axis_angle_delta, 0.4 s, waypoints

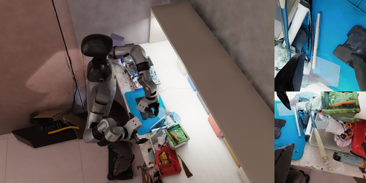R 172 -273 153, 74 32 -59, 39 -92 0, 81. L 239 -121 79, 5 -22 -97, -67 72 -20, 53. Camera 101 -850 1196, 5 62 -78, 100 -8 0

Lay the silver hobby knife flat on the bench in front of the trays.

right position: 0.0 0.0 0.0
left position: 0.2 -1.6 -2.6; rotation: 0.24 -0.84 -0.49 7.4; gripper: 5.4
